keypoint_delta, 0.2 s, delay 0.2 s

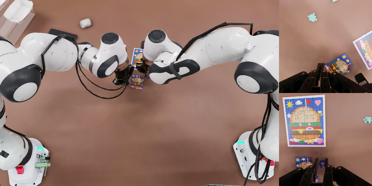R 44 1269 564, -7 100 0, 99 7 -13, 19. L -63 1260 518, 14 98 -12, 69 -1 72, 0. Camera 1302, 0 94 34, 100 0 0

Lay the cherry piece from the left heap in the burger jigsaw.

R473511502507502502498501502 L463507486541488524561487504
